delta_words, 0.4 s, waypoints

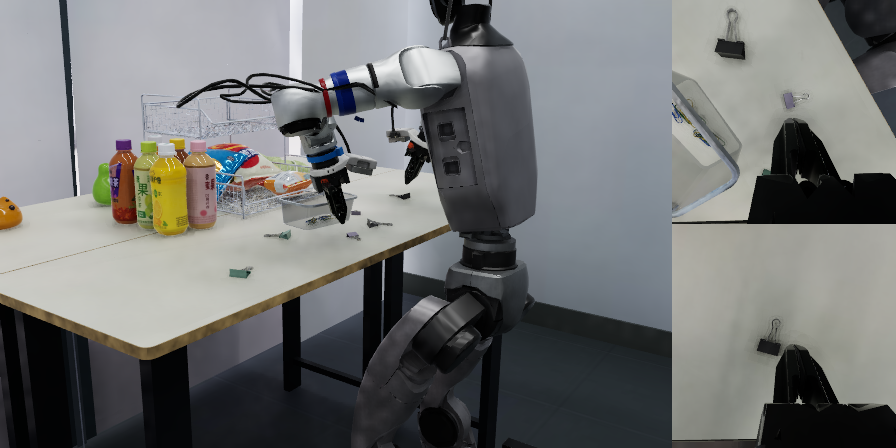R 167 314 1617, -37 91 16, 40 0 92, 0. L 11 314 1251, 27 96 7, 25 0 -97, 0. Camera 351, 0 25 97, 100 0 0

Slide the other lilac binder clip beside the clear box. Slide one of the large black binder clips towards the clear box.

R right 2 down 7 near 1 tipaway 0 L right 12 up 2 away 1 tipaway 0
